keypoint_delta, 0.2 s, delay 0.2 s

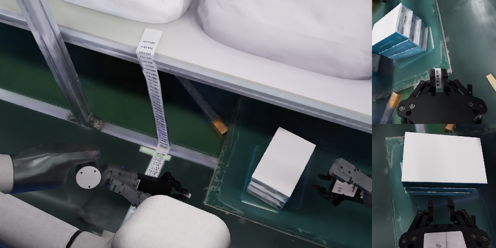R 344 1125 370, -59 67 45, 48 -15 86, 23. L -9 1165 352, 90 42 -10, -36 58 -73, 10. Camera 1279, 0 90 43, 100 0 0

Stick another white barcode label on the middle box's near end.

R500500500498500496502499504 L592431488500477469494476433
